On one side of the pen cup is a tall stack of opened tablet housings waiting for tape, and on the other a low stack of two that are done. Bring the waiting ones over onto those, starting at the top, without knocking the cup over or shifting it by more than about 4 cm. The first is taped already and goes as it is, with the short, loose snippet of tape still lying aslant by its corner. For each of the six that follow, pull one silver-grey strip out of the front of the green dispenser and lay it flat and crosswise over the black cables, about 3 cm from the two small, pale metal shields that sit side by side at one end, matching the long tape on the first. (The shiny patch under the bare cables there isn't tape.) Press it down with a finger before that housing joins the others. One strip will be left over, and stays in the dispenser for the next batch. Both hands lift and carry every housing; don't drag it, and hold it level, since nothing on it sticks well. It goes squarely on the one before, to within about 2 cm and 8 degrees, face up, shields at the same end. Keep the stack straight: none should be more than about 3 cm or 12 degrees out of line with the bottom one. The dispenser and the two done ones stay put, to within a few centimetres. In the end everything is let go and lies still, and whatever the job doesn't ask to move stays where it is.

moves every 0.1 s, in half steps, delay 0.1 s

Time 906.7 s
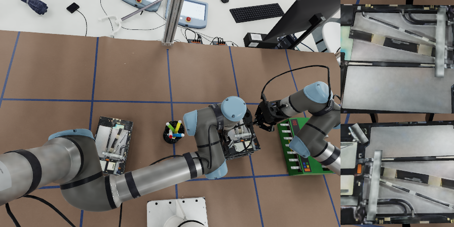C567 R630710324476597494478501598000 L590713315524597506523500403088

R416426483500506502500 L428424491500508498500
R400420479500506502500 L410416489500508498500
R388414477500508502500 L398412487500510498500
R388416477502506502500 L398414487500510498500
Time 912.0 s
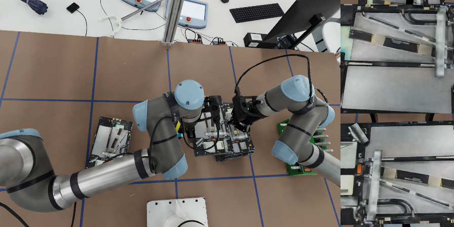C567 R591691316475597497488500599000 L550694311524597503513500401088

R446504487 L460498494500506498500
R444504487500504502500 L458498494
R448504487 L462498494
R446504487 L460498494502504498500
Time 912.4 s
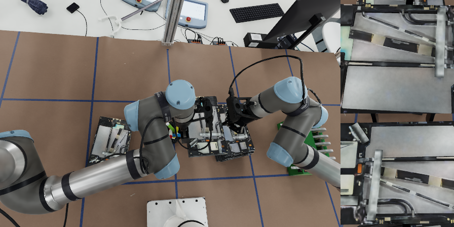C567 R586692315475597498490500599000 L544695311524597502511500401088

R446504487 L460498494
R446504487500502502500 L460498494502504496500
R444504487 L458498494500506496500
R444506487500504502500 L458498494500506496500
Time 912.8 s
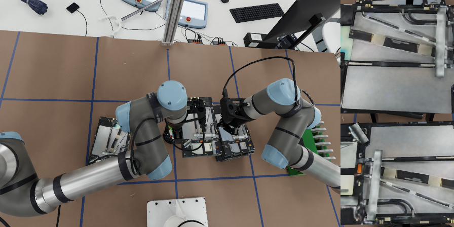C567 R580692314475597498491500600000 L539696310524597502510500400088

R444506487 L458498494500506498500
R444506487 L458498494
R448506487 L462498494
R448506487498502502500 L462498494500504498500
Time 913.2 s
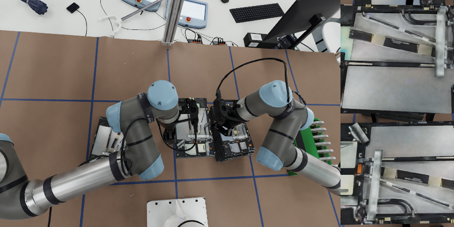C567 R574693313475597499493500600000 L533696310524597502508500400088

R448506487 L462500494
R446506487498504502500 L460500494500506496500
R446506487 L460500494502506496500
R444506487 L458500494502506496500
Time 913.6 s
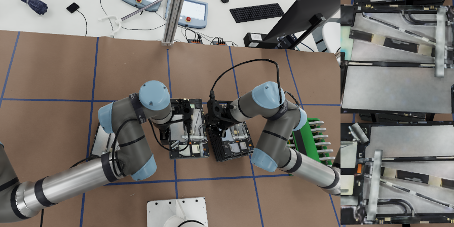C567 R569694312475597498494500600000 L527697309524597501507499400088

R444506487500504502500 L458500494502506496500
R444506487 L458500492
R448504487 L462500492
R448506487 L462500492500504498500
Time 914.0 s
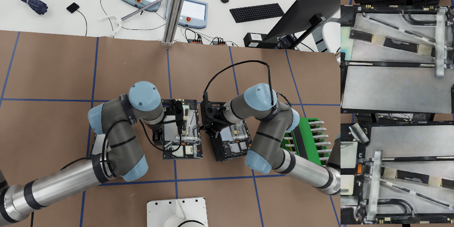C567 R563695311475597499496500600000 L522698309525597501505500400088

R448506487500502500500 L462500492
R446506487 L460500494500506498500
R446506487500504500500 L460500494
R444506487 L460500494
